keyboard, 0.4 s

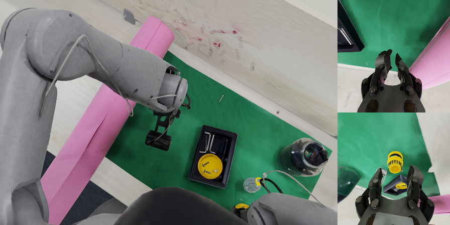R 230 954 -34, 0 100 0, -94 0 -34, 68. L -14 929 257, 0 100 0, -96 0 29, 8. Camera 1019, 0 96 27, 100 0 0

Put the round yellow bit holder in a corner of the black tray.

R> d1 f13 L> x1
